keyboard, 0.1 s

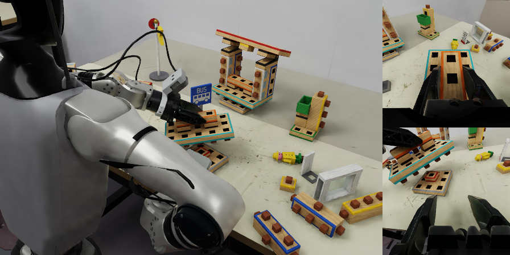R 21 490 540, 41 33 85, 86 17 -48, 49. L 24 432 695, 93 37 2, 5 -6 -100, 31. Camera 541, 0 55 83, 100 0 0

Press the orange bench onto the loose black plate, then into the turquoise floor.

L> d5 s7 i1 e5 x31
